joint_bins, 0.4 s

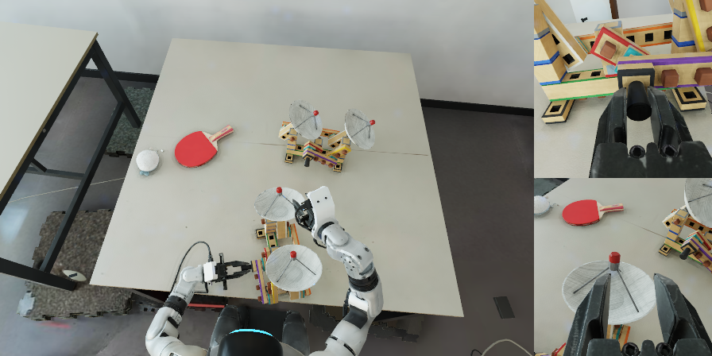R joints -76 -49 12 5 84 74 -17, 402 -91 311, 80 46 -39, 50 -87 -1, 35. L joints -21 41 -37 26 -44 -31 -61, 264 53 77, 23 -97 -2, -97 -23 -8, 18. Camera 65 -12 1050, 47 2 -88, 6 -100 1

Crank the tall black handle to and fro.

128 128 128 128 128 128 128 110 106 111 130 176 119 128 101 0
